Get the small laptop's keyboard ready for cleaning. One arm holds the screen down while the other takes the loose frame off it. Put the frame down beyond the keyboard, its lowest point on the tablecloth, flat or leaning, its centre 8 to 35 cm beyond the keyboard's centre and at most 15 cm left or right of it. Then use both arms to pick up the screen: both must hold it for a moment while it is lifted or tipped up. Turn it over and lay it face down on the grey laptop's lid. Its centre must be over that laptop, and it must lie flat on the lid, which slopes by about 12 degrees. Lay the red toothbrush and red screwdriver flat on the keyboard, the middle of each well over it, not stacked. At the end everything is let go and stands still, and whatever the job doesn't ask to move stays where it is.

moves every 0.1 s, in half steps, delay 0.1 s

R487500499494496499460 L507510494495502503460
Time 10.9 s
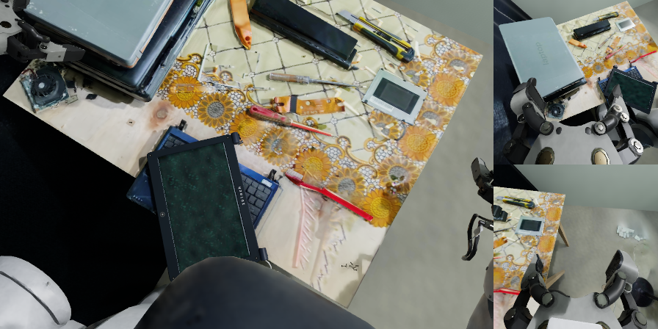C575 R613676294533558575592498461121e579688189 L436640342564559549561500421121e370653257

R473500498488492501460 L516518490491504504460
R442494498475482500460 L534538477480510509460
R419490495463474499460e632368483 L547556466468514514460
R414486492455468494466e653302488 L560572459462518520460e491430533
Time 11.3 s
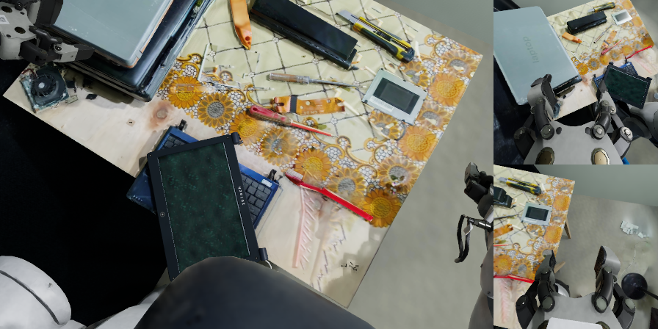C575 R601676294523569569596497471069e585681191 L441645339564566540557494418071e369649259

R431490480448470490481 L567582453456520523474e496416542
R428484482448470490494 L566586451454520523489
R418476491453468491500 L566584451456518521500
R414476494453468493500 L561576452459504518500
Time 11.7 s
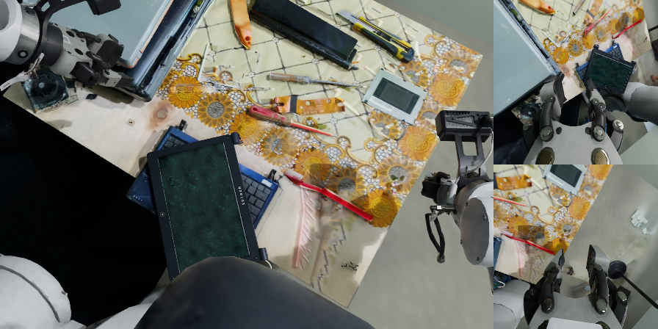C575 R581677291508590543600492499042e604644196 L455660329556582508548476416038e370635268

R407478498453468495500 L555568454463490517500
R405480498455468494500 L548554451470474511500
R403482499455466494500e404364589 L544546450478460510500
R400496495472474496500e421412564 L539540449481454507500
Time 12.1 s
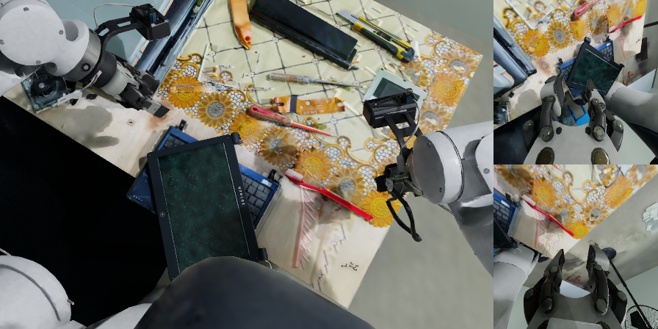C575 R560674288500600510597497526042e596616212 L466673320549587495562461432038e373626276

R400506493493484498500 L539536447481450507500
R386528478516492508500 L537536448481448507500
R378540474536500514500 L539536447481450509500
R382548463545504516500e530526478 L538536445481450509500
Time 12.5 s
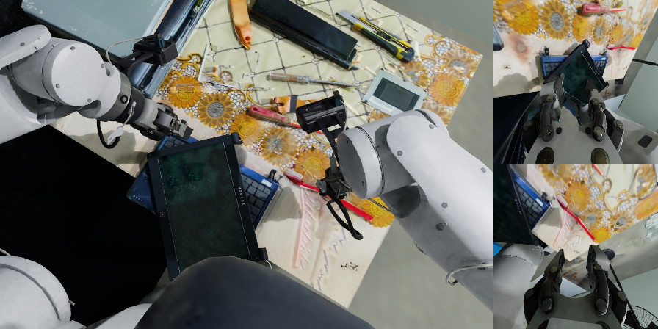C575 R537677287497599513594499533042e588608219 L474680311546589502585457469038e374625276

R381550461547506517500e523546492 L536536446483450508500
R387552457543504516500 L531540451483456508500
R390554461539502515500 L526542461486454510500
R410556470526500512500 L515546468488464509500e543444535
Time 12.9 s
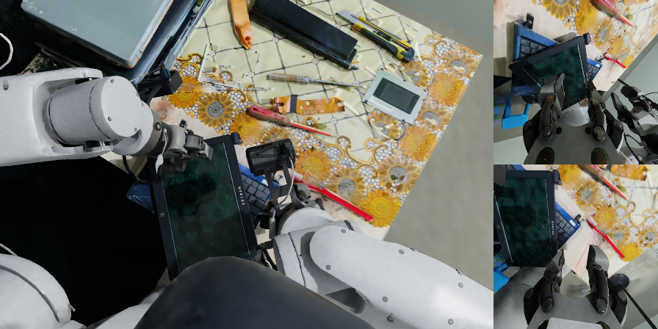C575 R515686282488587548597499526042e591616219 L482686302542591506591458504038e379618282

R433560479515498504500 L509552471490474509500e542450531
R468542497510500498500e447456535 L499538486496490507500
R485530499 L498524492
R495514503 L499512496
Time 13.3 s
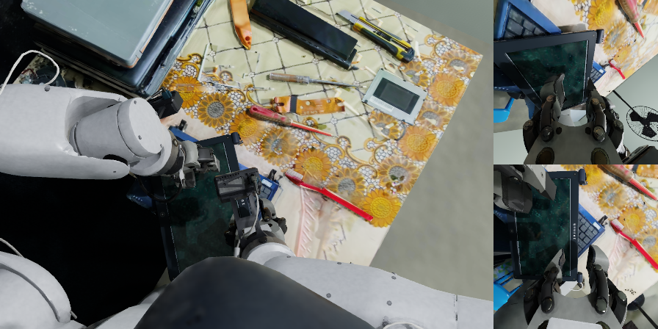C575 R503695279484581557597501526042e583613226 L484694298537593507590462520038e385610287

R498506500 L498506499e504488501
Le504488499
hold
hold
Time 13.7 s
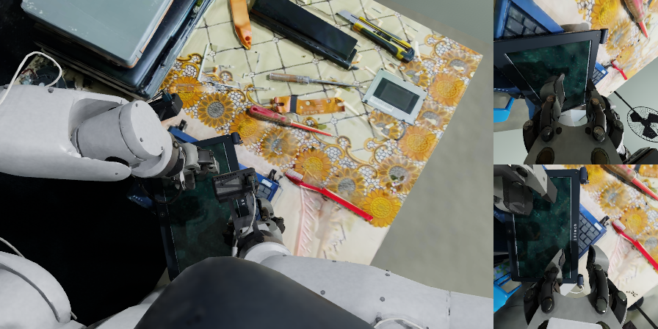C575 R502696280485581557597500526042e582613227 L484695298537593507591463520038e386609287

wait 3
R500504500 L500514498
R500508498 L501528494
R499522494 L495538489
R498536492e484492510 L494536491
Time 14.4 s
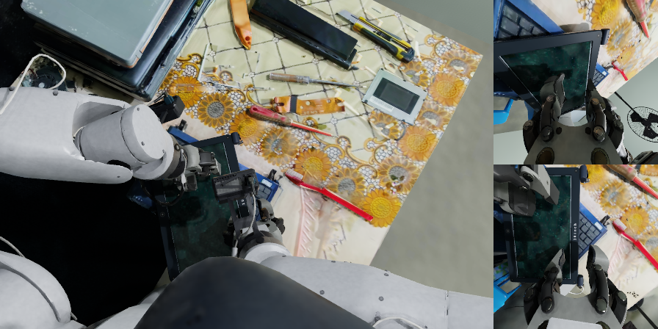C575 R502698280485581557597500526042e581613228 L484698298538592508590462519038e388608288

R500534492e480482509 L494526493e516482508
R503522497 L495518497e516478506
R502512501 L496508501
R500508500e484476504 L494508499
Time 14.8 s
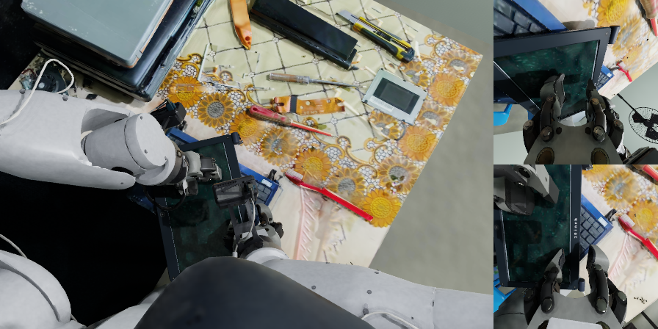C575 R502703278485581557597500526042e579612230 L484702297538592508590462519038e390606290

Re484474502 L494508499
L494508499
L494508499
L494508499
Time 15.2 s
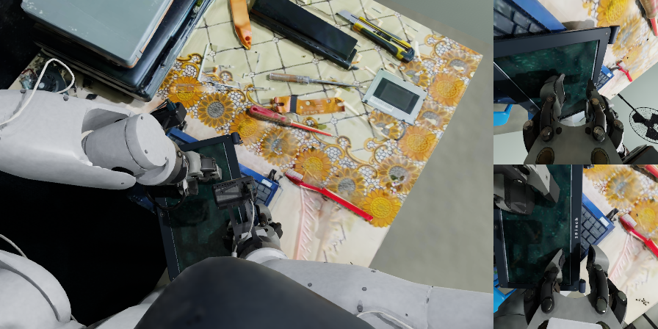C575 R502704279484581557596500526042e577610230 L484702297538592508590462519038e390606290

L494508499
L494508499
L494508499
L494508499
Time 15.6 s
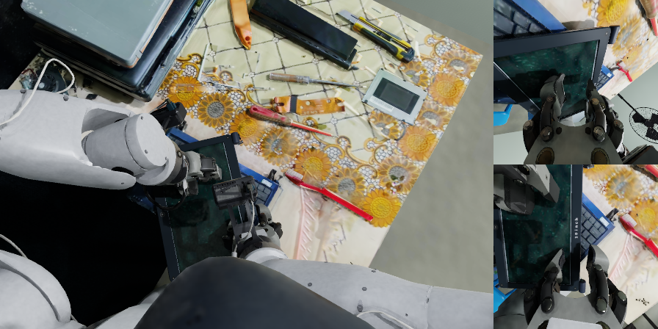C575 R502704279484581557596500526042e577610230 L484702297538592508590462519038e390606290

L494508499
L494508499
L494508499
L494508499
L494508499
R500504500 L496504499
R500506500 L500500500
R500506498e480474503
R501506498e482472500
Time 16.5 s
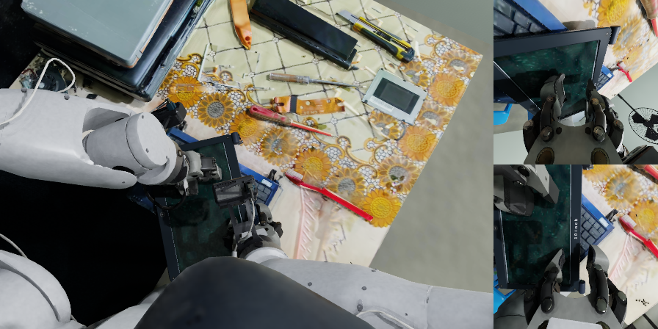C575 R502704279484580557597501526042e576609230 L484702297537593507591462519038e391606290

R503506497
R501506496
R501506496
R501506496
R501506496
R503506495
R503506495
R501506496
R501506496
R501506496
R501506496
R503506495
R501502498498498500460
